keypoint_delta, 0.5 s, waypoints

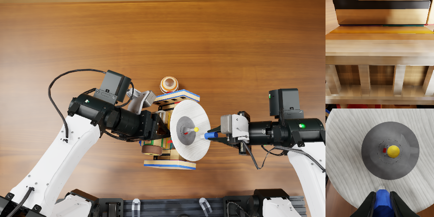R 127 697 153, -88 48 7, 4 -7 100, 17. L -13 725 162, 72 69 -11, 68 -73 -9, 63. Camera 903, 0 95 31, 100 0 0

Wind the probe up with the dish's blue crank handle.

R501500505500500514498502485 L500500500493508501507493499
